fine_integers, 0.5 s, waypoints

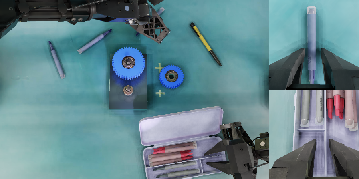R -173 -204 16, -13 67 -73, 98 19 -1, 16. L 200 -52 14, 29 -28 -92, -70 -72 0, 21. Camera -160 5 804, 21 -2 -98, 0 -100 2
-17341,-20368,1629,-15929,-19176,-6183,1620,20016,-5205,1414,27225,-11028,5699,2061

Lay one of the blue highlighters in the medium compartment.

-17050,-20459,1318,-16095,-19194,-6141,1591,20056,-5228,1683,27237,-11013,5693,0
